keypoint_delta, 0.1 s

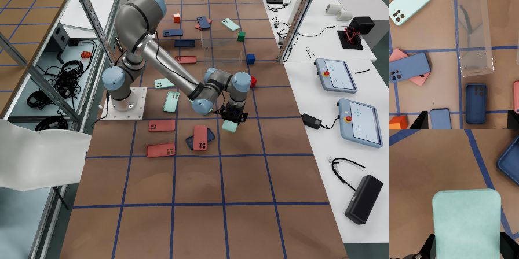R 185 926 580, 0 100 0, -92 0 38, 73. L 41 692 1367, 0 100 3, -2 3 -100, 88. Camera 1006, -1 87 50, 100 1 0

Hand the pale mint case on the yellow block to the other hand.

R482440565484500524524500498
